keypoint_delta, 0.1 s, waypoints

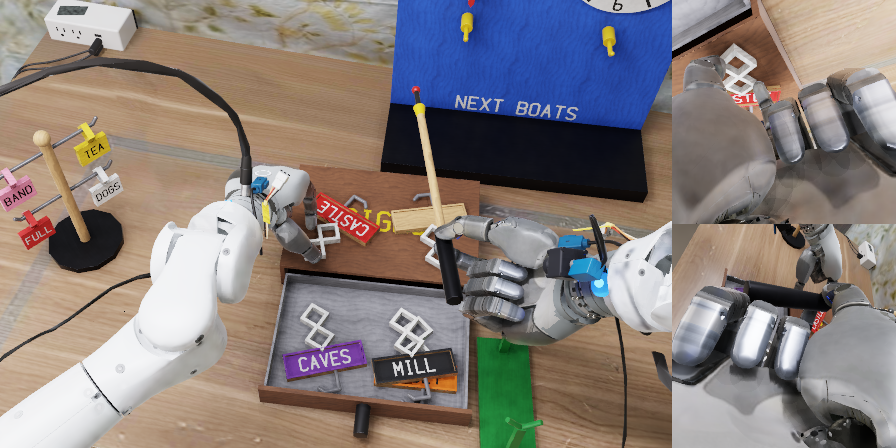R 106 630 457, -89 8 45, -5 -100 7, 12, tips -39 -149 230, -39 -171 232, -15 -140 134, 6 -140 130, 26 -146 123. L -33 813 588, 21 98 3, -15 0 99, 35, tips -43 148 225, -43 194 226, -16 156 126, 5 157 121, 24 162 112. Camera 883, 0 80 60, 100 0 0

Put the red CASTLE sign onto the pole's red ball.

R500500500499487501501512499t499502501i500500500r500500500 L500510499501500502501499493t500501500i500499500
